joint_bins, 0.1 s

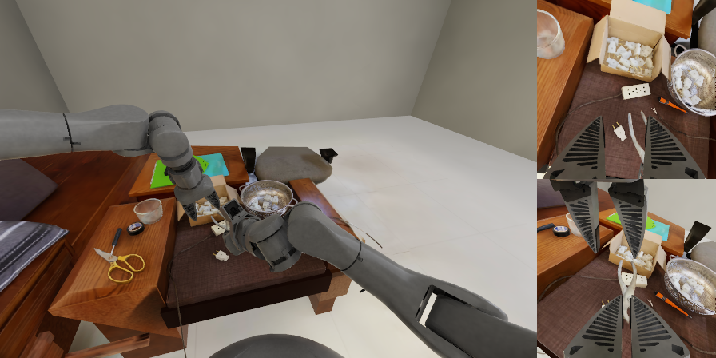R joints -18 -17 -55 -117 65 -66 -52, 532 148 155, 67 39 -63, 63 -75 21, 12. L joints -52 61 112 -107 -163 10 62, 587 234 189, 34 -3 -94, 46 -86 19, 71. Base. Camera 38 27 668, 84 0 -54, 0 -100 0

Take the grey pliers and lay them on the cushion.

126 123 130 124 129 128 130 0 125 136 129 135 137 152 119 154 128 128 128
